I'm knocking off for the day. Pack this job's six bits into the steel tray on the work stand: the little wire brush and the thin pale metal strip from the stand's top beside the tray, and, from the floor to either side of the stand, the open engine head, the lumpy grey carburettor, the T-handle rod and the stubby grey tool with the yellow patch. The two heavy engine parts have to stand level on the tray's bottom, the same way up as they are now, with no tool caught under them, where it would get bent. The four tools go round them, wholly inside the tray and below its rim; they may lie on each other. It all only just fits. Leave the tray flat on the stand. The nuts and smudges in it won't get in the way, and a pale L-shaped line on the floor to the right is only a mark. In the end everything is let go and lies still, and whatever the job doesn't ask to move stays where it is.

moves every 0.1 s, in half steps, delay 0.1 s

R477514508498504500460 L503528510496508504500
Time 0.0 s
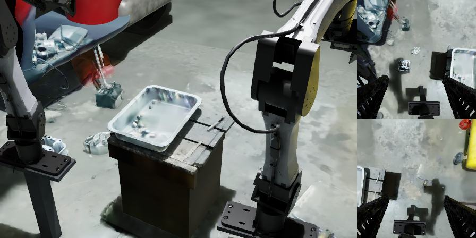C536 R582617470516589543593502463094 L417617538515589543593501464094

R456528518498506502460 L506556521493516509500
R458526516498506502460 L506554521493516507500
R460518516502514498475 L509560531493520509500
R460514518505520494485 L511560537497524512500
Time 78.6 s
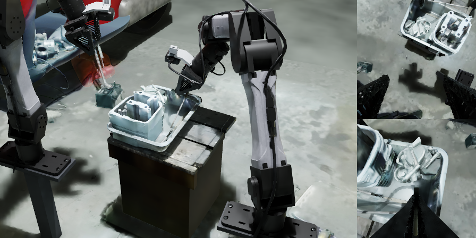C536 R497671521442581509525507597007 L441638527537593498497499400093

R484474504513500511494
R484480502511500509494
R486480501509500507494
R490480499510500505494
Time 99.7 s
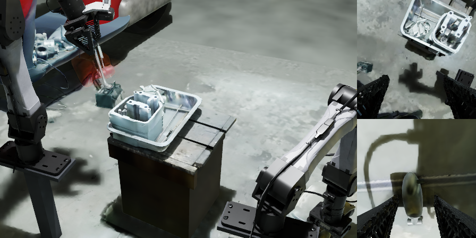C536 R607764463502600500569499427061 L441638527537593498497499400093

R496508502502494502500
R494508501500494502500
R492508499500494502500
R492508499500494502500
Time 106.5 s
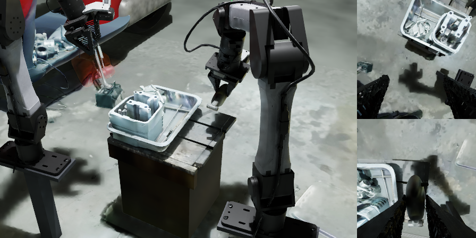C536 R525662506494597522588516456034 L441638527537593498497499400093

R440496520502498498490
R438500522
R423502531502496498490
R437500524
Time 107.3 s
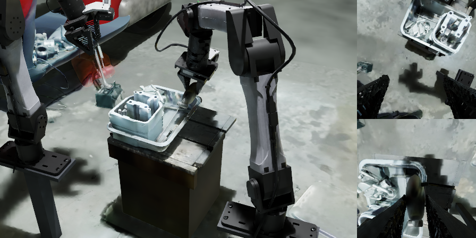C536 R506667514493598520589515458034 L441638527537593498497499400093

R474518496487500491490
R486504495491500491490
R491502493493500491490
R493504491493498491490
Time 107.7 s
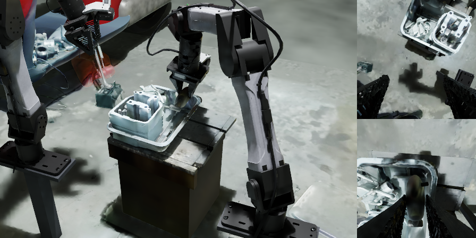C536 R503670515494599515589512456034 L441638527537593498497499400093

R491510493493498491490
R491512493491498491490
R491512493491498491490
R491510493493498491490
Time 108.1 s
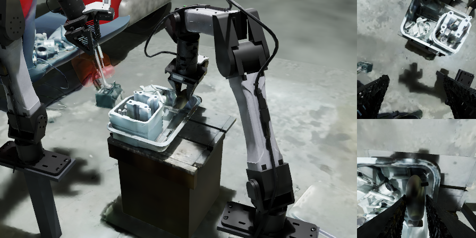C536 R502673515495599512589509456034 L441638527537593498497499400093

R493504489495498493490
R495498487495498493490
R497496490497498494490
R497494490497498494490
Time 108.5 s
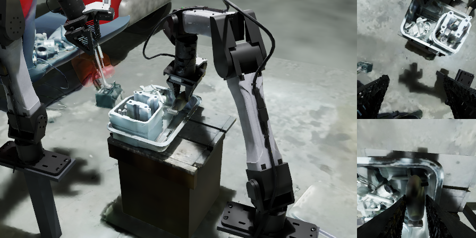C536 R501674515496599510589508456034 L441638527537593498497499400093

R497496490497496494490
R497496490497496494490
R497496490497496494490
R497496492497496494490
R497496492497496494490
R497496492499496494490
R497496490497496494490
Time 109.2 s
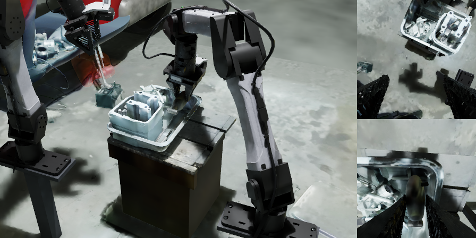C536 R501673515496599510589508456034 L441638527537593498497499400093

R497496490497496494490
R497496490497496494490
R497496490499496494490
R497496490499496494490
R497498490498498496490
R501498492
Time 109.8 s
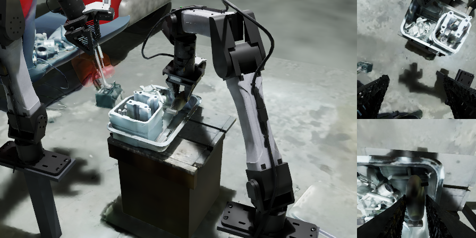C536 R501673515496599510590508456034 L441638527537593498497499400093

R501498492
R501498492
R501498492
R501498492
R503498492
R501498494
R502498496
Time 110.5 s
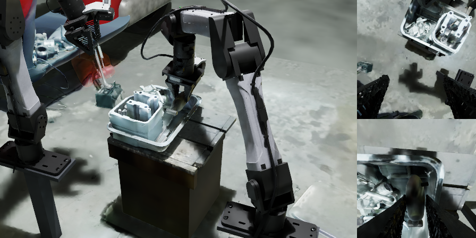C536 R501673514498600509590506456034 L441638527537593498497499400093

R502496498
hold
R494510497496500498490
R488524495492500495490
R486538495490500495490
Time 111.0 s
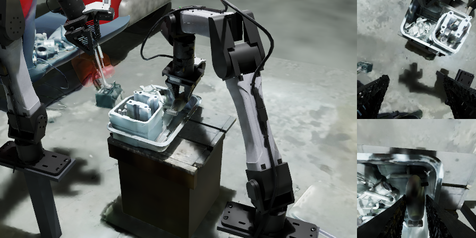C536 R500674514498600508590505456034 L441638527537593498497499400093

R487544491490500495490
R495530493492500495490
R498524496
R500524496
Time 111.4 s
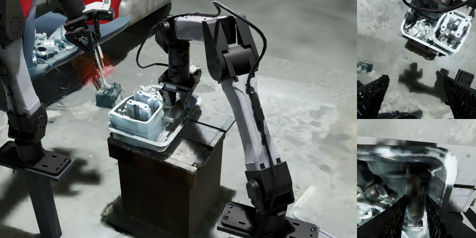C536 R499680513500600504590501457034 L441638527537593498497499400093

R500524496496500498490
R500526496
R500528498
R500530498
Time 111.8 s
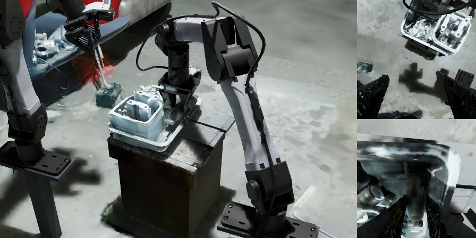C536 R499681512501600502590500457034 L441638527537593498497499400093

R500532498498500500490
R498534498
R498528502
R496522502
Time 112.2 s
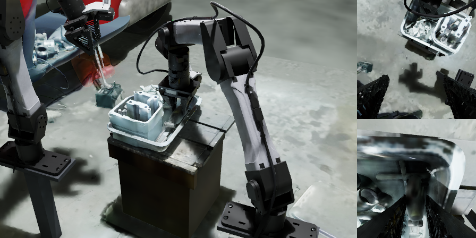C536 R499684511502600501590499457034 L441638527537593498497499400093

R496518504
R496518502
R496518502
R498518502
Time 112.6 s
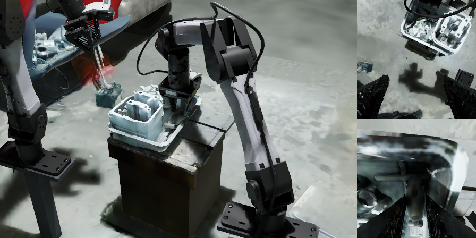C536 R499684512502600502590499457034 L441638527537593498497499400093

R498516502
R498516502
R498516502
R498516502
R498516502
R498516500
R498516500
R498516498498500500514
R498514498498500500511
R498514498498500500510
R500510498
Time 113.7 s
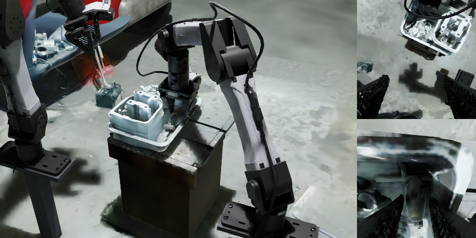C536 R499685512502600502590499457044 L441638527537593498497499400093

R498506498
R498504498
R498476500506500503500
R498448502511500507500
R495404506521500510500
R493358513533500517500
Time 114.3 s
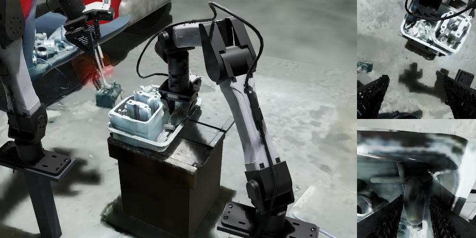C536 R499686511502600502590499456044 L441638527537593498497499400093

R496324500543500516500
R499358494533500511500
R504370476531500507500
R512406457522502496540
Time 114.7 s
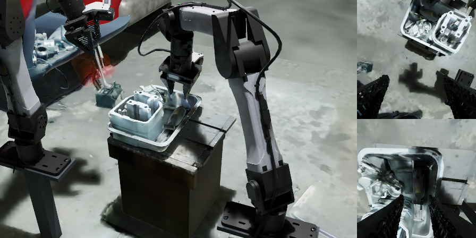C536 R498665511495598518590512458044 L441638527537593498497499400093

R520418436517504488540
R523416428518504482531
R529420424518504480511
R537432423514506479506
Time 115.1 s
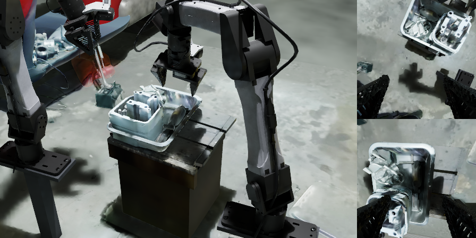C536 R498657501501597525591509459093 L441638527537593498497499400093

R541442432510508481500
R538448443510508483500
R534458457507506487500
R532462461507504489500
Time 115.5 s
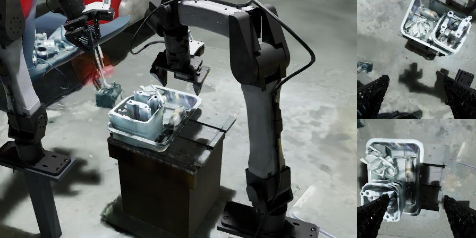C536 R501652493509595528591504458093 L441638527537593498497499400093

R529460465507504491500
R527460464507504493500
R525460466507504493500
R527462468507504493500
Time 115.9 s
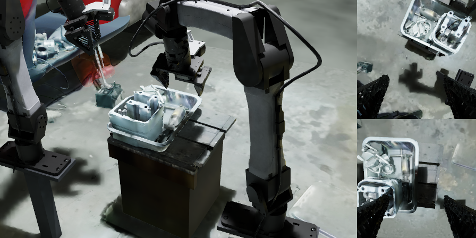C536 R502650490513595530591501458093 L441638527537593498497499400093

R527464468505504492500
R527466468505502492500
R527466470505502494500
R524468476505502494500
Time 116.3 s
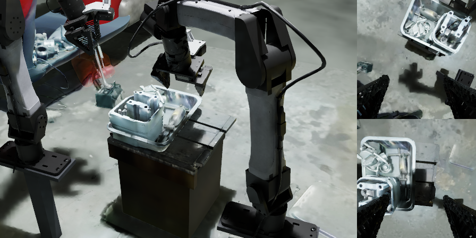C536 R503649487515594530590499457093 L441638527537593498497499400093

R524470482504502496500
R522472484
R519472486
R519472486
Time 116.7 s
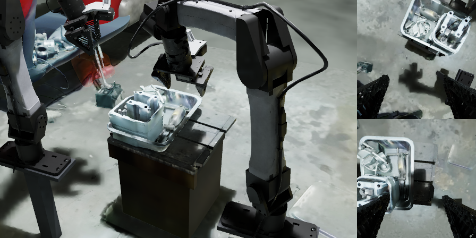C536 R503649487516594530590499457093 L441638527537593498497499400093

R519472486
R519472486
R519472486
R517476488
R513482489
R513484491
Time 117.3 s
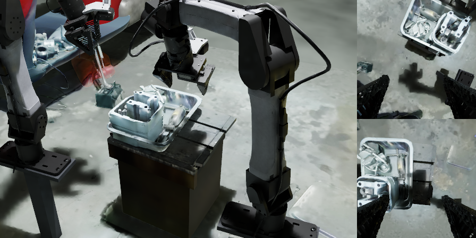C536 R504647486516594531590499457093 L441638527537593498497499400093

R513484491
R513484491
R513484491
R513484491
R511486491
R507492495
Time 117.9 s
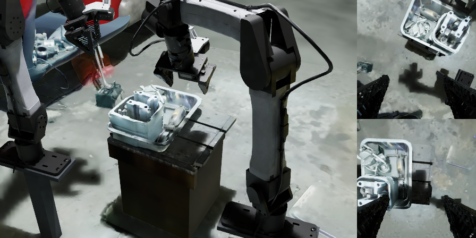C536 R505646485516593532590499456093 L441638527537593498497499400093

R504498496
hold
hold
hold
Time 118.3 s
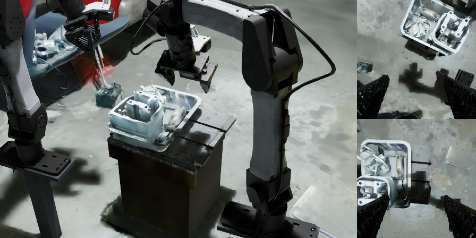C536 R505645485517593532590499456093 L441638527537593498497499400093

hold
hold
hold
hold
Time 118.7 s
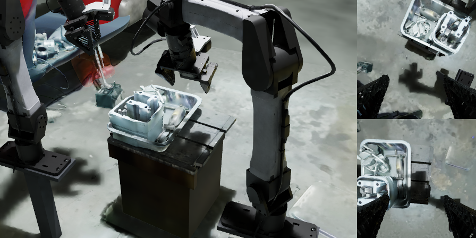C536 R505645485517593532590499456093 L441638527537593498497499400093

hold
hold
hold
hold
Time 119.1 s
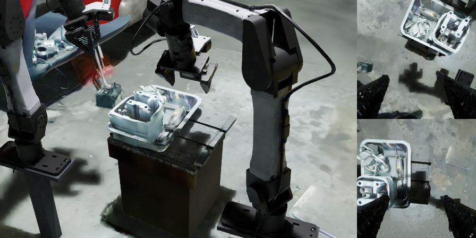C536 R505645485517593532590499456093 L441638527537593498497499400093

hold
hold
hold
hold
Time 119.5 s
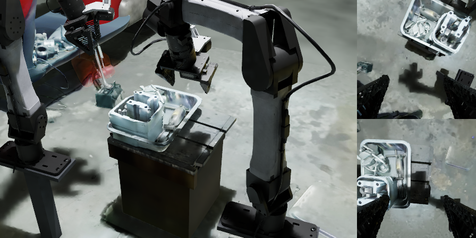C536 R505645485517593532590499456093 L441638527537593498497499400093

done
